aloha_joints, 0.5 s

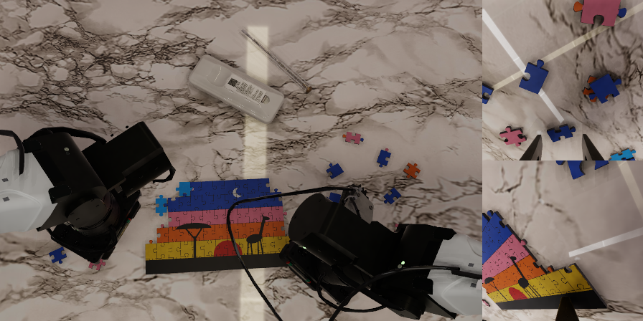R joints 65 94 42 -9 -2 100, 151 -84 17, 19 44 -88, -53 -71 -47, 0. L joints -54 103 61 -48 0 -115, 182 155 21, 2 -1 -100, 88 -47 2, 34. Camera -2 -4 859, 32 -1 -95, 2 -100 2
[-0.942, 1.797, 1.072, -0.835, 0.003, -2.013, 0.37, 1.130, 1.647, 0.729, -0.159, -0.029, 1.738, 0.00]

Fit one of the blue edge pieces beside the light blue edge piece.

[-0.946, 1.811, 1.051, -0.795, 0.001, -2.011, 0.37, 1.116, 1.659, 0.730, -0.179, -0.006, 1.749, 0.00]
